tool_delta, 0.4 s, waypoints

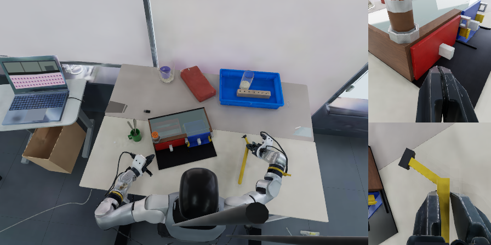R 344 1048 429, -36 71 61, 74 61 -27, 12. L -138 1003 360, 60 25 76, 78 1 -62, 0. Camera 1093, 1 88 48, 100 -1 0

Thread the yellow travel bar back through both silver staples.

R532494503515524530488 L500500500498500499500
